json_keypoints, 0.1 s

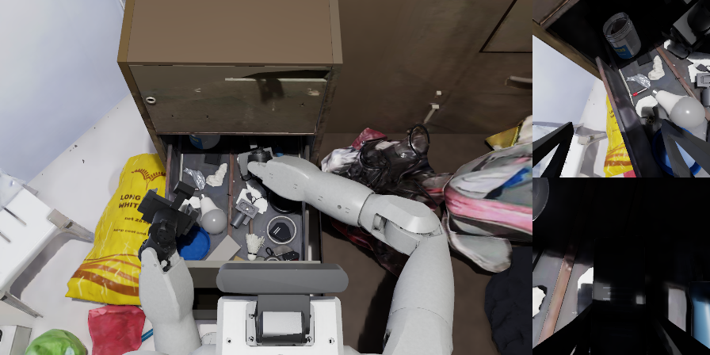R 665 55 45, 47 12 -88, 25 -97 1, 48. L 445 259 265, 77 2 -64, -32 -85 -42, 89. Camera 24 30 1418, 39 -1 -92, 1 -100 1
{"right": {"points": [608.1, 40.7, 150.1, 655.9, 87.4, 44.8, 673.1, 21.7, 45.3]}, "left": {"points": [353.1, 255.9, 342.0, 427.9, 212.2, 242.6, 462.9, 305.3, 288.1]}}

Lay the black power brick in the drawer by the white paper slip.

{"right": {"points": [617.7, 46.5, 148.7, 668.9, 84.5, 43.8, 681.2, 34.4, 44.4]}, "left": {"points": [353.1, 255.9, 342.0, 427.9, 212.3, 242.6, 462.9, 305.2, 288.1]}}
